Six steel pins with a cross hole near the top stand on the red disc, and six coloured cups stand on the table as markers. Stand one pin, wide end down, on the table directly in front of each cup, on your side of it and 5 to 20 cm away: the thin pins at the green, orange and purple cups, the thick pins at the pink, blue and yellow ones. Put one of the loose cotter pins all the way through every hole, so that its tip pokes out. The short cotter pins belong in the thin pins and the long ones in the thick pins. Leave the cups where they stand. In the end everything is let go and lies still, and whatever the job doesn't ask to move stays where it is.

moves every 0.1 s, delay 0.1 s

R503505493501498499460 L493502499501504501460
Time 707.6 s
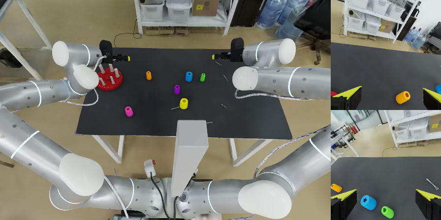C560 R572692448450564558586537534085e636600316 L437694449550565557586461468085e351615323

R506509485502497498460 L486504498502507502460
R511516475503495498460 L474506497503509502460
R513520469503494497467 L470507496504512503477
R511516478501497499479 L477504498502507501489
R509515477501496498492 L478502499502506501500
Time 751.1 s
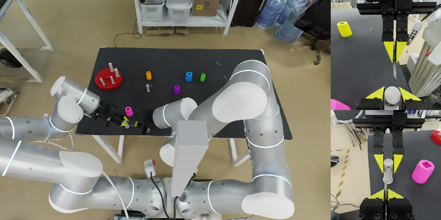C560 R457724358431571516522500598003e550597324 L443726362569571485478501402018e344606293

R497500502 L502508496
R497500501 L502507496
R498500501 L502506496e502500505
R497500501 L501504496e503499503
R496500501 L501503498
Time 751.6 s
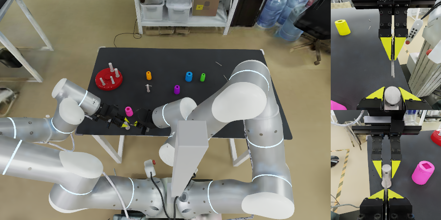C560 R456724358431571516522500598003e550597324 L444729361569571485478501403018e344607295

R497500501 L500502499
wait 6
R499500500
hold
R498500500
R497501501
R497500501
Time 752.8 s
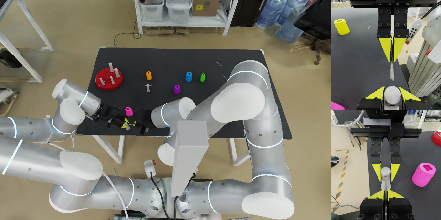C560 R455724359431571516522500598003e549597323 L444729360569571485478501402018e344607295

R497500501
R497500500
R497500500
R498500500
R498500501
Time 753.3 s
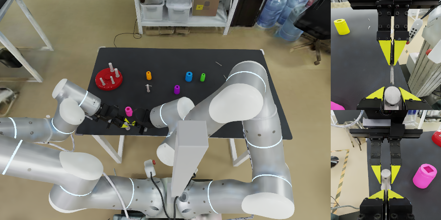C560 R454724359431571516522500598003e548598323 L444729360569571485478501402018e344607295

R498500501
R498500500
R498500500
hold
R498500500
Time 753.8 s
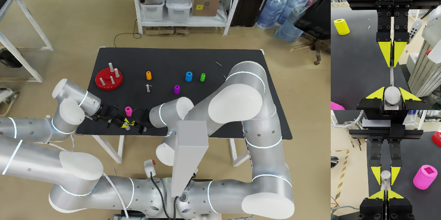C560 R453724359431571516522500598003e548598323 L444729360569571485478501402018e344607295

hold
R498500500
R498500501
R498500501
R497499501
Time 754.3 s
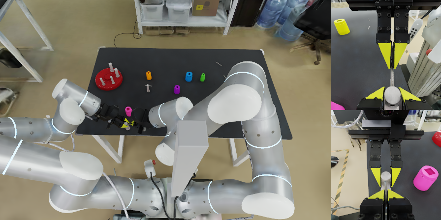C560 R452724359431571516522500598003e547598323 L444729360569571485478501402018e344607295

R496500500500502500498
R494499501
R493500500500502500498
R493499502
R493500501
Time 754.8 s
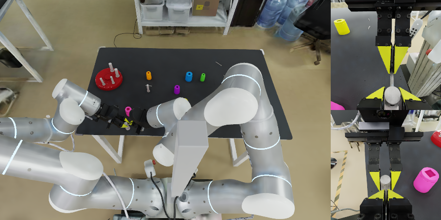C560 R450724360432571517525500597003e545598321 L444729360569571485478501402018e344607295

R494499502
R494500501
R494500501
R494500501
R494500502
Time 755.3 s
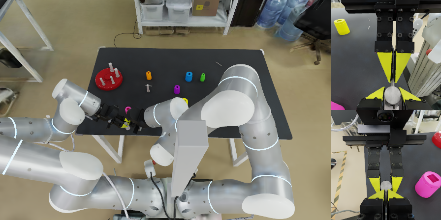C560 R447724360432571517525500597003e543599320 L444729360569571485478501402018e344607295

R494500502
R496500501
hold
hold
hold
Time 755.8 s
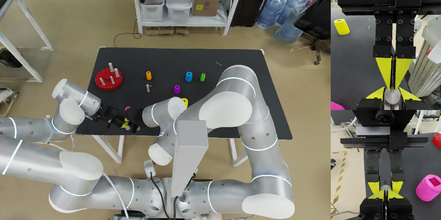C560 R445724361432571517525500597003e542599320 L444729360569571485478501402018e344607295

R500500500500501500517 L500500500500500500518
R500500500500501500517 L500500500500500500518
R500499500501500501512 L500500500500500500515
hold
hold
hold
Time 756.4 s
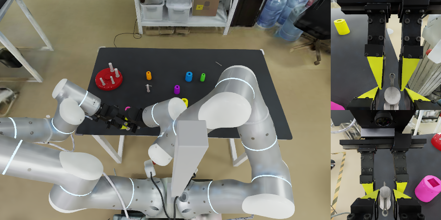C560 R445724361431570518526500597018e542599320 L444729360569571485478501402035e344606294

hold
R507493499 L495492501500500500495
R514485499 L489483502500500500495
R526487502500499500500 L480476512501498501500
R534492504500498500500 L475474520502496502500
R534499505 L477479521502496502500
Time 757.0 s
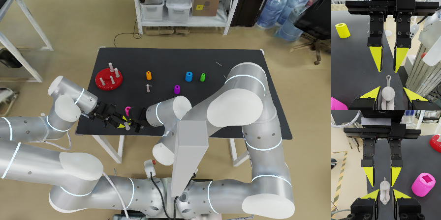C560 R451720360431571517524499597018e548596320 L441723361570570483478499403031e347603289

R535501506499499500500 L477486525502494502500
R536502505 L476490530501492501500
R541503507499499501500 L474492533501492501500
R541504506499498500500 L474494534501492501500
R542505507 L474496534501491500500
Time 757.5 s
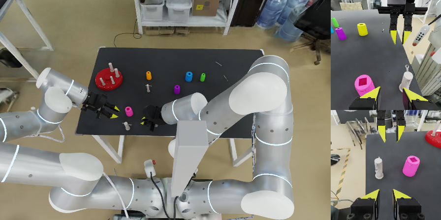C560 R468721362431571514519499598018e564595328 L431718373570571491488500401031e349600286

R542504507499499500500 L475497534500491500500
R542504507 L474498533500492500500
R543504508499500501500 L474498534501492500500
R542505507499499500500e554507510 L474498533501492500500
R543505507498499500500 L475498533500492501500
